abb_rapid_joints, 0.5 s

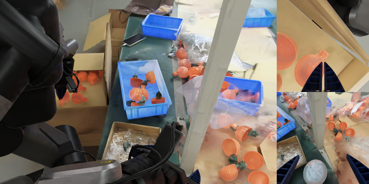R joints 47 -37 -46 -125 75 -59 33, 241 -405 259, 74 33 -59, 41 -91 0, 102. L joints -33 68 -94 -92 -108 -39 -58, 70 347 -80, -33 -7 -94, -88 -33 33, 3. Camera 14 -645 774, 34 66 -67, 89 -46 0
T_ROB_R: MoveAbsJ [46.7,-36.6,-46.4,-124.9,75.4,-58.7,33.0], vmax, fine, tool0;
T_ROB_R: g_MoveTo 102.2;
T_ROB_L: MoveAbsJ [-32.9,67.7,-94.2,-92.0,-108.3,-38.6,-58.1], vmax, fine, tool0;
T_ROB_L: g_MoveTo 3.4;

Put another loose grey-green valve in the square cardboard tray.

T_ROB_L: MoveAbsJ [-32.9,67.3,-94.3,-91.6,-108.2,-38.7,-58.1], vmax, fine, tool0;
T_ROB_L: g_MoveTo 26.1;
